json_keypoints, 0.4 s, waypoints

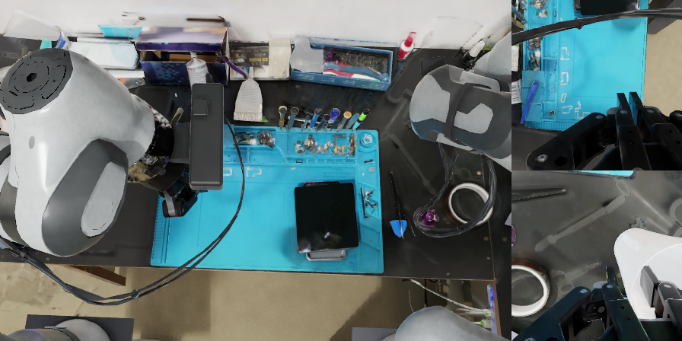R 449 -369 124, 12 1 -99, 99 6 12, 28. L 266 68 274, 1 -29 -96, -100 -5 0, 7. Camera 71 -24 963, 30 1 -95, 4 -100 0
{"right": {"points": [434.3, -369.6, 242.7, 425.0, -370.3, 120.6, 472.5, -367.5, 126.4]}, "left": {"points": [264.2, 103.0, 388.8, 252.6, 67.1, 274.1, 279.2, 68.4, 274.1]}}

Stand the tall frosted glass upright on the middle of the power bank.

{"right": {"points": [434.3, -369.6, 242.9, 439.0, -369.6, 122.6, 458.8, -368.4, 125.0]}, "left": {"points": [264.0, 102.9, 388.9, 252.7, 67.1, 274.1, 278.9, 68.4, 274.2]}}
